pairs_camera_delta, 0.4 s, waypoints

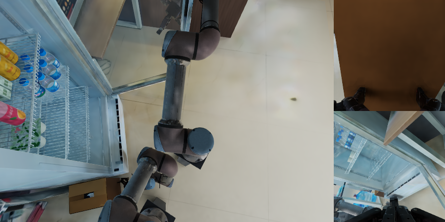R -46 -471 1066, -58 79 19, -3 -26 97, 0. L -384 620 1426, -88 28 38, -20 -95 24, 88. Camera 1630, 0 -35 -94

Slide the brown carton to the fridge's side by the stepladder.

R: position x=+0 y=+0 z=+1 rotation rx=-0.2 ry=+0.1 rz=-0.2 grip=+1 | L: position x=-1 y=+0 z=-1 rotation rx=-0.4 ry=+0.0 rz=+0.2
